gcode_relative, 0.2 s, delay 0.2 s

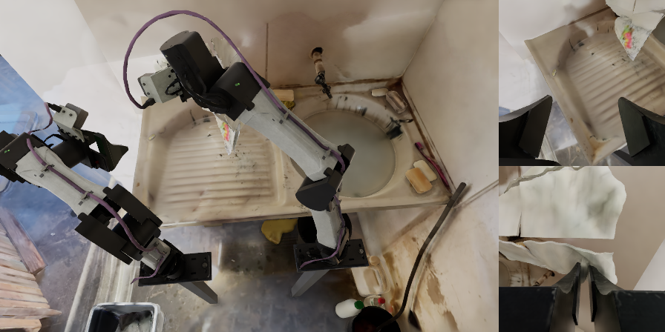R 371 88 438, 86 31 -40, 37 17 91, 9. L 272 346 289, 80 -51 -32, -53 -85 2, 87. Camera -184 13 894, 50 -3 -86, -8 -100 -2

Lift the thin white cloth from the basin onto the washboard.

T1 G91 G1 X0.1 Y0.4 Z-0.2 A0.0 B0.0 C0.0 S0.0
